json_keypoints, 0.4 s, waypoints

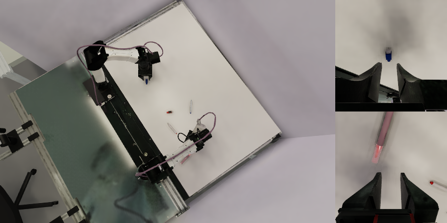R 251 -321 62, 7 6 -100, -55 83 1, 36. L 262 192 46, 0 0 -100, 83 -55 0, 36. Camera 129 -266 1318, 10 15 -98, 84 -55 0
{"right": {"points": [242.4, -328.0, 181.9, 266.8, -343.9, 62.2, 236.1, -297.3, 62.7]}, "left": {"points": [261.9, 192.0, 165.7, 285.4, 176.3, 45.8, 239.0, 207.1, 45.6]}}

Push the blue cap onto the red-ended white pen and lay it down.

{"right": {"points": [228.4, -268.7, 184.7, 259.6, -251.1, 66.8, 208.1, -228.6, 69.9]}, "left": {"points": [262.0, 192.0, 165.7, 285.8, 176.1, 45.8, 238.8, 207.3, 45.6]}}
